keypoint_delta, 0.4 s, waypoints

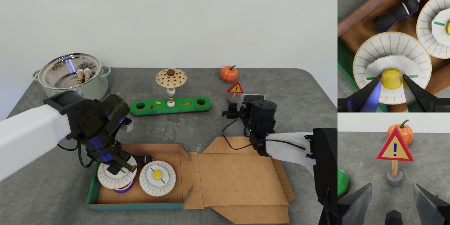R 268 533 498, -1 36 93, 100 2 0, 50. L -148 494 231, 4 100 5, 83 0 -55, 26. Camera 605, 0 76 65, 100 0 0

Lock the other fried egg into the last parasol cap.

R499502501501502500510500498 L498538496476500514521500485
